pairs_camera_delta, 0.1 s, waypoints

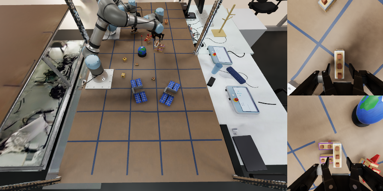R 154 -616 1374, 2 49 87, -91 -34 21, 55. L -124 -847 1569, 1 49 87, 62 68 -39, 57. Camera 991, -1 -49 -87

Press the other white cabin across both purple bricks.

R: position x=+0 y=+1 z=+0 rotation rx=-0.3 ry=+0.1 rz=-0.5 grip=+1 | L: position x=+0 y=+9 z=+16 rotation rx=-0.1 ry=+0.1 rz=+0.4 grip=+1
